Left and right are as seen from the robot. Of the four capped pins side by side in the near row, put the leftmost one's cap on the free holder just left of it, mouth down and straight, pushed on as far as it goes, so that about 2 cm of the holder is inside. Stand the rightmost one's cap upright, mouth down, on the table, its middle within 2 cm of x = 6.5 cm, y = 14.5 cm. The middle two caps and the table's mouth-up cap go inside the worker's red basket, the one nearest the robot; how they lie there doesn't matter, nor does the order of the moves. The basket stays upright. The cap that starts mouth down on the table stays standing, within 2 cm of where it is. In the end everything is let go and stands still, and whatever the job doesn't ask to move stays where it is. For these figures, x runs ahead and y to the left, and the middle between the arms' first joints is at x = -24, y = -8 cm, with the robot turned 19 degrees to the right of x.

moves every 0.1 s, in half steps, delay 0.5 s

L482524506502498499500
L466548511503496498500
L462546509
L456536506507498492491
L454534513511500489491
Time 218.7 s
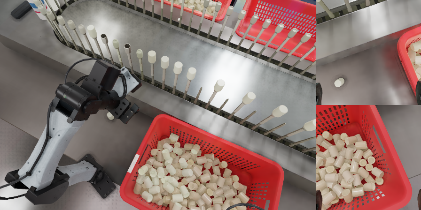C566 R567660219539585536567501426098 L471660322534587534568502427098

L447542513510498487500
L464530505507504489500
L466530506509504488495
L464532513513504487495
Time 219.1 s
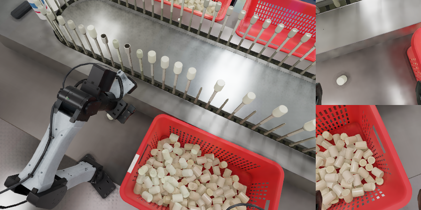C566 R567660219539585536567501426098 L465669325532587537572503430094

L453542514513502487500
L468530507510506490500
L471530508511506489494
L465530514515504486494
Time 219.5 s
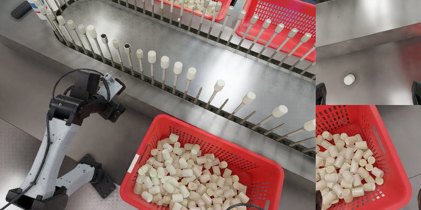C566 R567660219539585536567501426098 L456677328533585542575503434087

L454540516515502486500
L472528509511506489500
L475528510513506487494
L468532517516504488494
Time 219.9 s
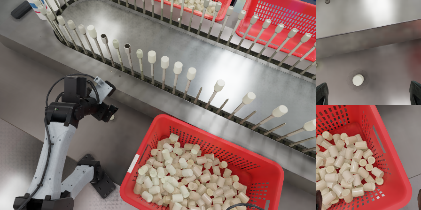C566 R567660219539585536567501426098 L447685331534582546578503438083

L456544519515502486500
L473534511509504488500
L474534512510506487494
L466534519516504488494
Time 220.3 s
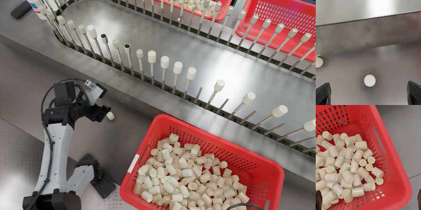C566 R567660219539585536567501426098 L439693334536578552581502441077

L455544520515500486500
L473532511510504487500
L473530514513504487495
L465530520516502488495
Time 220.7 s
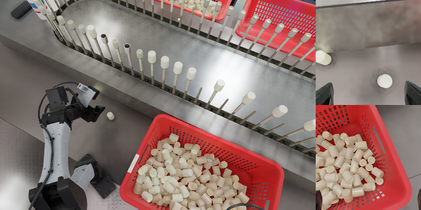C566 R567660219539585536567501426098 L431701337537574557583502444072

L455544520515500486500
L474530512510502487500
L483532521512502486495
L483534533517498487495
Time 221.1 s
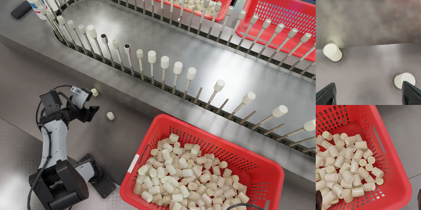C566 R567660219539585536567501426098 L423708340537569562585502447067

L480546533514496482500
L501544527505496481500
L514530527505496484500
L521518524503498485500
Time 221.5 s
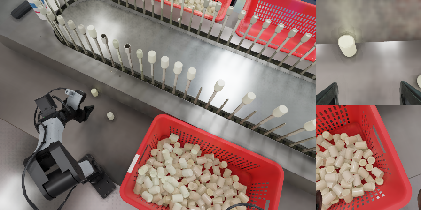C566 R567660219539585536567501426098 L415716344538565567586502449062

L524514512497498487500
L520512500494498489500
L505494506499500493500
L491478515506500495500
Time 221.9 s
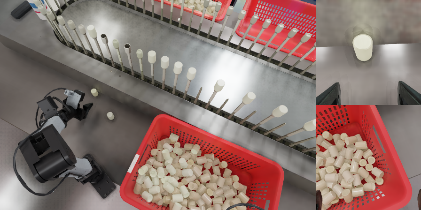C566 R567660219539585536567501426098 L411723351536558573588504453060

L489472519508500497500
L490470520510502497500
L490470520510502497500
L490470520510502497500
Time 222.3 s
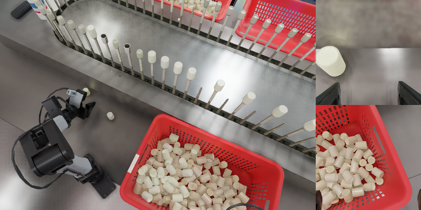C566 R567660219539585536567501426098 L414726352538558572588500453060

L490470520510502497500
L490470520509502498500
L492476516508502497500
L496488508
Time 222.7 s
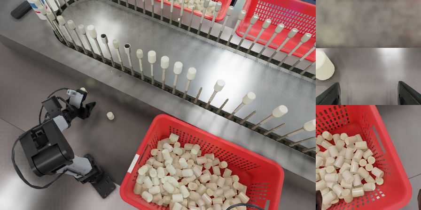C566 R567660219539585536567501426098 L414726352538558572588500453060

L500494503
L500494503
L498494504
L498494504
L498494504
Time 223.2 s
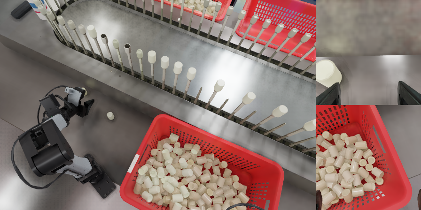C566 R567660219539585536567501426098 L413723354539555574588502452060

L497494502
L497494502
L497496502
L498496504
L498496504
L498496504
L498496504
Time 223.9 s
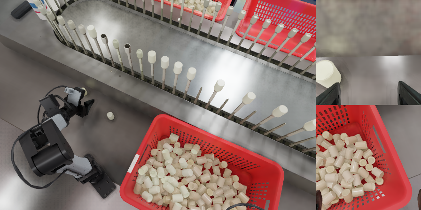C566 R567660219539585536567501426098 L413722354540555574588501452060

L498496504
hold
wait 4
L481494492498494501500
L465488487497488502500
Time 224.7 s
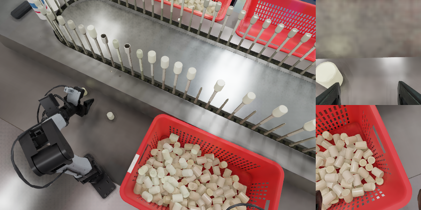C566 R567660219539585536567501426098 L413722355540554574588501452060

L450488491496482505500
L447484503499482508500
L451486508499484508500
L462492507498486507500
L469498506498488507500
L472502506498490507500
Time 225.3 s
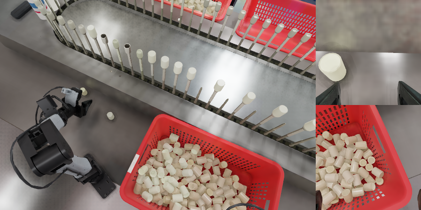C566 R567660219539585536567501426098 L409723353537556574590497457060

L472504509498490507500
L475504510498490507500
L476506506496490508500
L478506504496490508500
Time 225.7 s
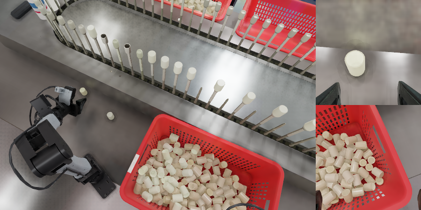C566 R567660219539585536567501426098 L403720354532556577593499462060

L487504503498496507500
L497502500500500503500
hold
hold
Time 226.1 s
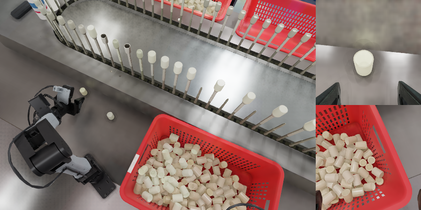C566 R567660219539585536567501426098 L401721355529557577594499465060

hold
hold
hold
L507512515
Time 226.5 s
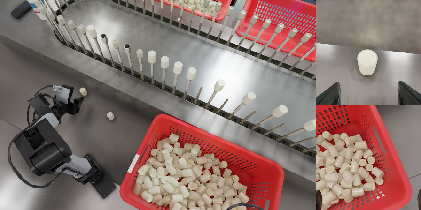C566 R567660219539585536567501426098 L400721355528557577594500466060

L512524531501500504500
L518538547
L528548552
L522544548493496498500
L517534545493496498500
L510522533494494499500
L507514525
L504508515498496501460
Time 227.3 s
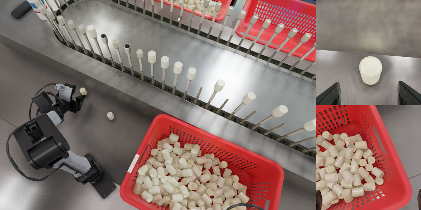C566 R567660219539585536567501426098 L402725361528556578593503464060

L503504510498496501460
L503502508498498501476
L505502506498498501489
L505502506500498503489
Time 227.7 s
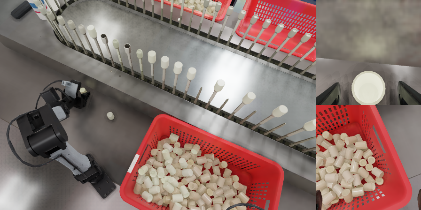C566 R567660219539585536567501426098 L404730366529557577593501464060

L505502506498498501490
L500476497497502502490
L493448488495506504490
L510406474496514508490
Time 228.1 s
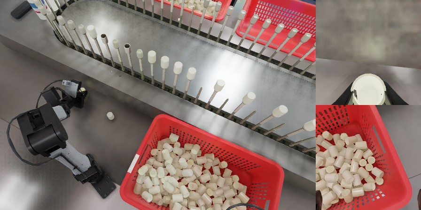C566 R567660219539585536567501426098 L403730367528557577594501465027

L521370468504522515490
L541384468509526518490
L555422467509524518490
L570466456500522513490
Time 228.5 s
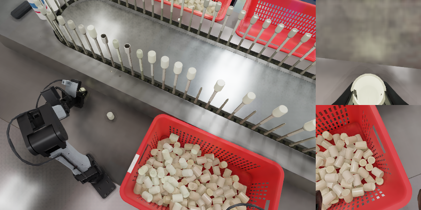C566 R567660219539585536567501426098 L404730365530561573593496465027

L563488461497518510490
L564492453495516509490
L568492447492514509490
L576484441493516511490
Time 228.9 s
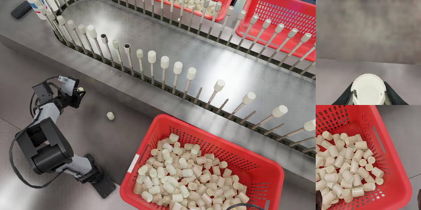C566 R567660219539585536567501426098 L408714359534564569590499457027

L560488453497512510490
L557490453495510509490
L562492447492510509490
L570486443492512509490
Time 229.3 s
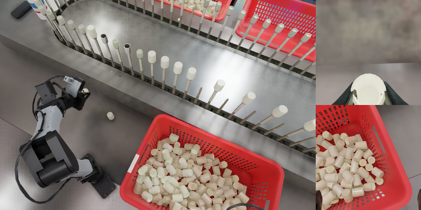C566 R567660219539585536567501426098 L418709353539566564586499449027

L548492458493508508490
L559478455493508508490
L576456448496512511490
L582444446499512511490
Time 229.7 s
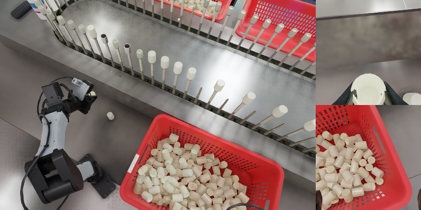C566 R567660219539585536567501426098 L429704346541568560581502442027

L569440459503508510490
L559456462500504510490
L538472473499500508490
L536472472499498508490
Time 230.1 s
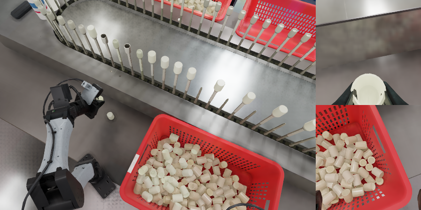C566 R567660219539585536567501426098 L441700338545572553575501434027

L544468466498500507490
L557460459498504507490
L538466473501500507490
L536470475501498507490
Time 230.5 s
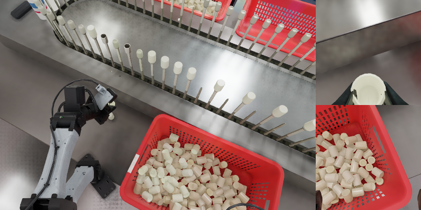C566 R567660219539585536567501426098 L453692330547574549569505427027

L543472467499498508490
L555466460498502507490
L536472475499496506490
L536478477499496506490
